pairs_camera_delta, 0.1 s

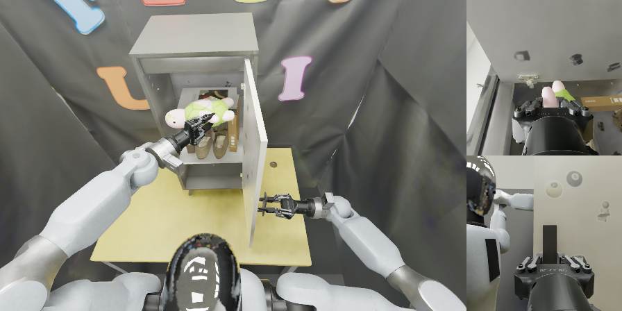R 100 176 789, -99 -10 -11, 0 -78 63, 30. L -70 -129 759, 64 -56 52, -3 66 75, 30. Camera 1250, -2 -63 -78

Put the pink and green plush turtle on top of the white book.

R: grip=-30 | L: position x=+7 y=-33 z=+13 rotation rx=-0.1 ry=-2.1 rz=-2.7 grip=-30
